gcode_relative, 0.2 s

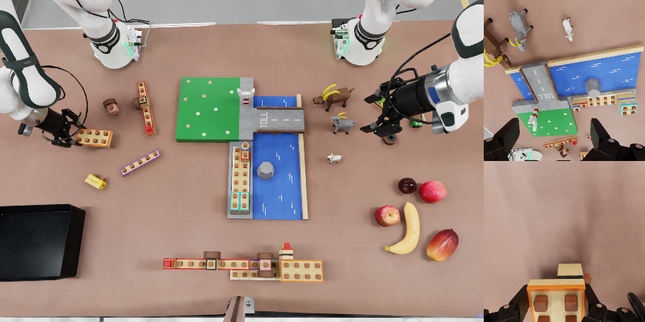R 399 -596 48, 0 26 -96, -100 9 2, 63. L 482 356 348, -16 -47 -87, 97 -24 -5, 84. Camera 855 34 1047, -33 -1 -94, 0 100 -2

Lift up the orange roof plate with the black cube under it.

T1 G91 G1 X1.8 Y6.5 Z9.8 A0.0 B0.0 C0.0 S23.5
T2 G91 G1 X9.1 Y-27.2 Z6.1 A-1.8 B-0.3 C1.8 S83.2
